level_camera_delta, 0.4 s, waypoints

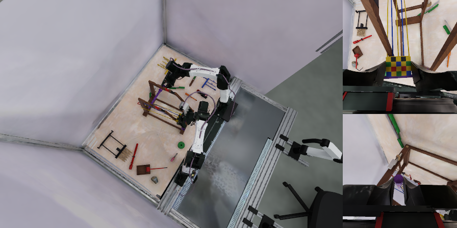R -58 1112 541, -60 79 -8, 73 51 -46, 24. L 67 1080 285, -77 58 28, 47 21 86, 72. Camera 1298, 1 96 28, 100 -1 0

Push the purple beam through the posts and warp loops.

R499479501501500501476 L507517493493501495459
